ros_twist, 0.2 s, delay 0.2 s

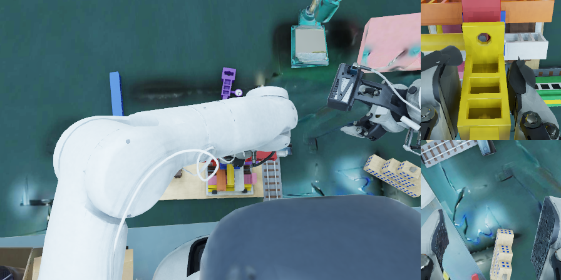R 375 -229 399, 23 36 -90, 90 -44 6, 63. L 369 -9 195, 2 24 -97, 100 -5 1, 28. Camera 170 52 1050, 26 -2 -97, -7 -100 0

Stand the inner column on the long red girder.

right_twist: {linear: {x: 0.000, y: 0.000, z: 0.000}, angular: {x: 0.00, y: 0.00, z: 0.00}}
right_gripper: {position: 0.063}
left_twist: {linear: {x: -0.002, y: -0.007, z: -0.004}, angular: {x: -0.18, y: -0.02, z: 0.00}}
left_gripper: {position: 0.022}
